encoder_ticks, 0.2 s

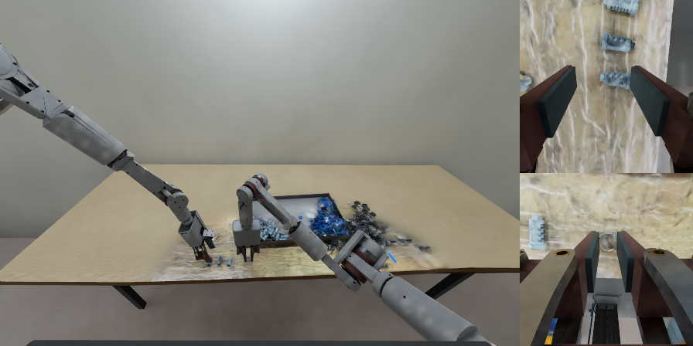R joints 151 -107 -133 -68 35 120 51, 456 41 38, 0 0 -100, 8 -100 0, 16. L joints -41 85 66 -119 -147 16 43, 471 187 41, -1 -22 -98, -100 -4 2, 48. Torso joints 634. Base. Head 0 36. Camera 109 0 679, 81 0 -59, 0 -100 0
3765,834,531,1276,2451,3414,2634,16,1581,3010,2800,699,380,2234,2542,48,634,0,0,2048,2048,2458

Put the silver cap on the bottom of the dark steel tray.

3766,848,536,1265,2456,3421,2627,6,1580,3014,2798,710,379,2247,2505,49,634,0,0,2048,2048,2457
